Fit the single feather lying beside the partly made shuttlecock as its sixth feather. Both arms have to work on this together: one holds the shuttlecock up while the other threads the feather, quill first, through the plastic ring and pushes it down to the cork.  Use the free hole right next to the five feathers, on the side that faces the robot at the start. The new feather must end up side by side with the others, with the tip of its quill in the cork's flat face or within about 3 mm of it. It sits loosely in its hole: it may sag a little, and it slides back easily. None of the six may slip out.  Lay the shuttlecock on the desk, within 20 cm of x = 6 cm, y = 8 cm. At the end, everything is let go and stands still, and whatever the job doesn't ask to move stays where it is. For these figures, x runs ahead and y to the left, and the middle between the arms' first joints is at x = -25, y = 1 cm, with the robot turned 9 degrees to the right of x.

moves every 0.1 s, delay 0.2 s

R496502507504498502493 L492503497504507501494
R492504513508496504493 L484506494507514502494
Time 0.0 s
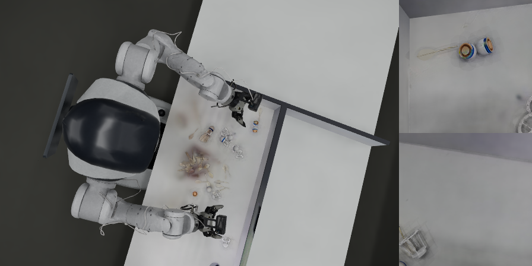C584 R526821189580559493490502401120e404814204 L559819304572562467459499409120e456799375

R491504515509495504490 L481508494509516502490
R491504515509495504493 L481509495510516502493
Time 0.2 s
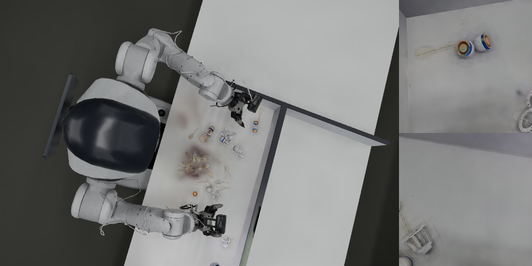C584 R525822192579562500493508401113e404814204 L556821302567564463449503414115e456797377

R490504515509495505490 L480509494510516502490
R491504514509495505493 L480508494509516502493
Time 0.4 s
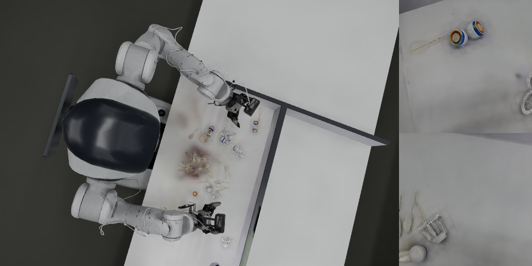C584 R523823195577563505496513401109e404814204 L553822301563567461442507419110e457795380

R491504514509495504490 L480507494509516502490
R492504514509496504493e496496487 L482507494509516502493
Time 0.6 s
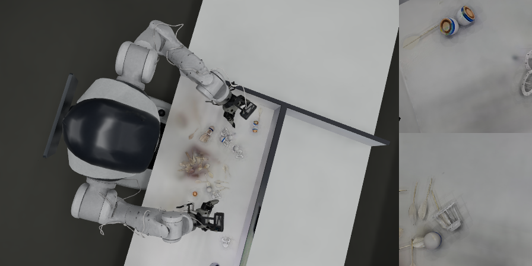C584 R521824198574566513499520402103e404814204 L548824300557571458433511427104e458793382

R491504515509496505489e495495483 L482507493509516502490
R489506514508494505492 L482507494509516502493
